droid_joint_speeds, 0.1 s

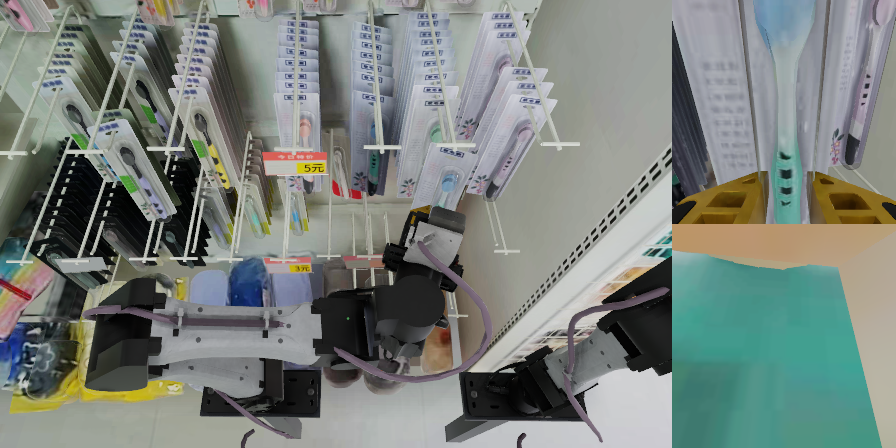R joints -65 91 94 -60 -47 -47, 270 -508 789, 83 -1 -56, -3 -100 -2, 94. L joints -85 62 42 17 -66 0, 178 -42 811, 95 -32 -1, -32 -95 -3, 17. Camera -151 80 1371, 49 2 -87, 1 -100 -2

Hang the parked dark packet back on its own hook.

[0.00, 0.00, 0.00, 0.00, 0.00, 0.00, 0.00, -0.59, -0.49, -0.17, -0.36, -0.33, 0.00, 1.00]
